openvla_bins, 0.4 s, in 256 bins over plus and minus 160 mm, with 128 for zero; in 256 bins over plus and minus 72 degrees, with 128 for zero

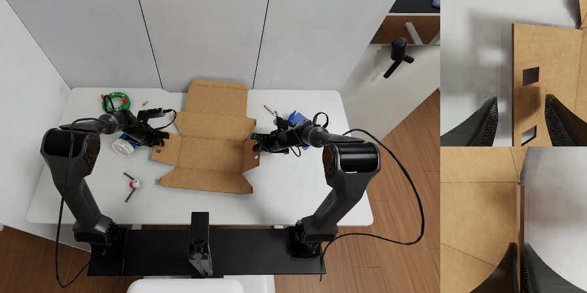R 136 5 976, -55 20 81, 81 34 47, 2. L -241 -12 1008, 26 31 91, 97 -5 -26, 39. Camera 933, 1 -48 -88

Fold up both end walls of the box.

128 128 128 128 128 128 0 128 128 127 128 128 128 90
